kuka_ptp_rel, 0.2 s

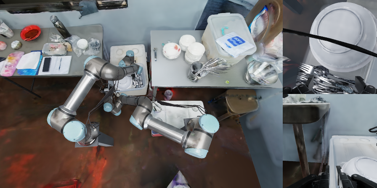R joints 148 18 28 -191 -138 -153, 524 316 -257, 92 8 -38, 8 -100 0, 17. L joints 56 -11 58 -123 -97 36, 651 80 -318, -26 2 -96, 90 36 -24, 87. Camera -142 7 1076, 38 -1 -92, -6 -100 -1

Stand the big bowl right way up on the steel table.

R: GRIP(0.0)
L: PTP_REL {A1 0.01, A2 -0.12, A3 0.10, A4 0.04, A5 -0.02, A6 0.02}
L: GRIP(87.4)
